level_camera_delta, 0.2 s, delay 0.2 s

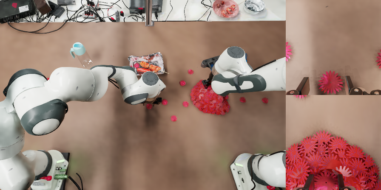R 372 1007 447, 0 100 0, 96 0 29, 35. L 9 1043 348, -1 100 1, 100 1 -10, 54. Camera 1070, -2 93 36, 100 2 0

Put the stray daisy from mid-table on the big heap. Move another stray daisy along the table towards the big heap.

R500500500500500500465 L406475538499507499523
